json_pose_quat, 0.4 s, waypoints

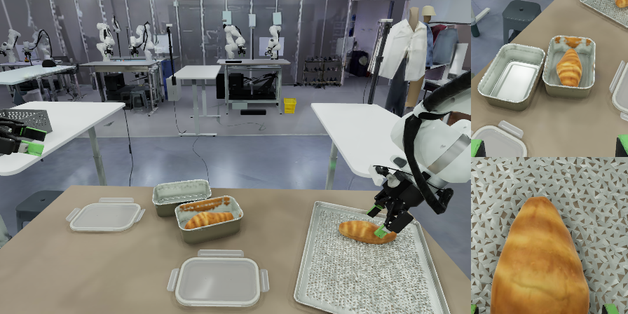R 549 -419 38, 9 48 -87, 98 -18 0, 83. L 460 377 324, 44 -77 -46, -87 -50 0, 83. Camera -86 -38 544, 91 1 -42, 1 -100 -1
{"right": {"position": [0.549, -0.419, 0.038], "rotation": [0.162, -0.743, -0.620, -0.193], "gripper": 0.083}, "left": {"position": [0.460, 0.377, 0.324], "rotation": [0.262, 0.740, -0.428, 0.448], "gripper": 0.083}}

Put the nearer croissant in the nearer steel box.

{"right": {"position": [0.552, -0.408, 0.018], "rotation": [0.161, -0.743, -0.620, -0.194]}, "left": {"rotation": [0.262, 0.740, -0.429, 0.448]}}
